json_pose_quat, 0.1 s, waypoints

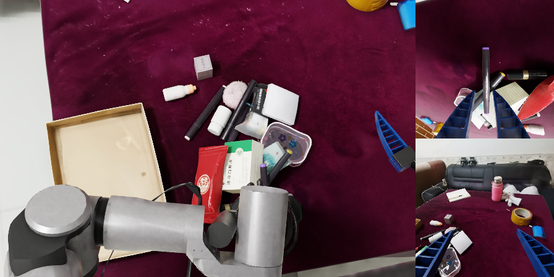R 344 -307 255, 93 28 -24, 29 -96 -3, 102. L 247 -68 84, 21 -19 -96, 14 98 -17, 29. Camera 166 64 1010, 24 -5 -97, -20 -98 0
{"right": {"position": [0.344, -0.307, 0.255], "rotation": [0.101, -0.782, -0.104, -0.607], "gripper": 0.102}, "left": {"position": [0.247, -0.068, 0.084], "rotation": [0.113, 0.062, 0.987, -0.092], "gripper": 0.029}}

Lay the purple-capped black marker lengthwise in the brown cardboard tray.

{"left": {"position": [0.255, -0.072, 0.056], "rotation": [0.115, 0.070, 0.987, -0.087], "gripper": 0.028}}
